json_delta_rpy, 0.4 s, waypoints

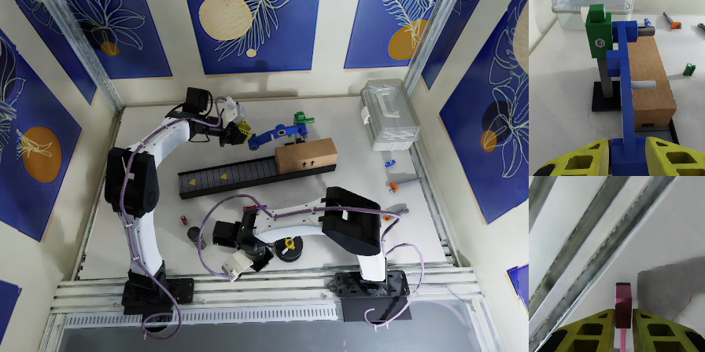R 82 22 26, 1 1 -100, 79 61 1, 9. L 441 33 189, 15 -88 -45, -99 -17 -1, 22. Camera -196 -23 941, 53 1 -85, -3 -100 -3

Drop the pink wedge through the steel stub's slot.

{"right": {"position": {"x": 30.3, "y": -1.9, "z": 94.4}, "rotation": {"roll": 19.4, "pitch": -4.0, "yaw": -18.1}, "grip": 0.00}, "left": {"position": {"x": -0.1, "y": 0.0, "z": -0.1}, "grip": 0.22}}
